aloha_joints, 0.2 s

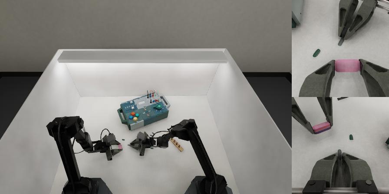R joints 35 46 26 -49 -47 15, 303 100 12, 16 86 -49, 98 -20 -2, 5. L joints 5 25 59 78 -46 -8, 273 177 43, 28 -68 -68, -92 -39 0, 36. Camera -127 18 975, 67 -1 -74, -1 -100 1
[0.088, 0.432, 1.025, 1.357, -0.802, -0.138, 0.52, 0.615, 0.795, 0.461, -0.860, -0.820, 0.263, 0.08]

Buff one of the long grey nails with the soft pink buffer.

[0.088, 0.432, 1.025, 1.357, -0.802, -0.138, 0.00, 0.615, 0.796, 0.461, -0.860, -0.821, 0.262, 0.00]
